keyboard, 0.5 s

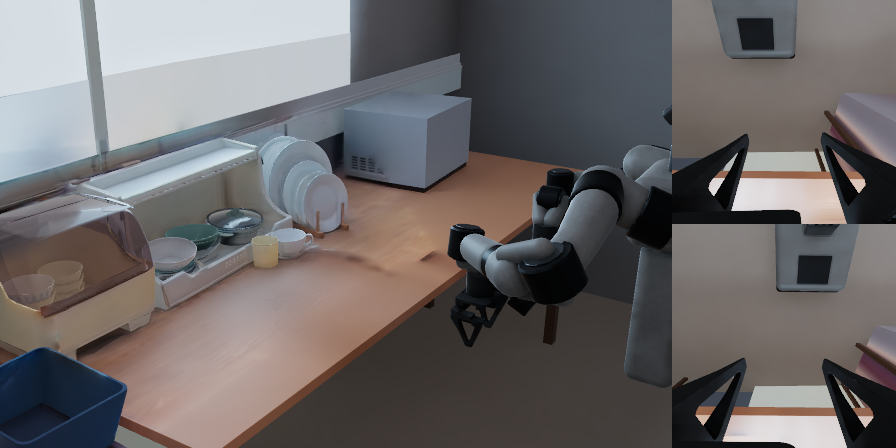R 494 762 1721, 4 100 -3, -56 0 -83, 89. L 291 757 1434, 2 100 2, -56 3 -83, 89. Base. Camera 858, 0 34 94, 100 0 0

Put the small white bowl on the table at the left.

B 24 -2 -0.1
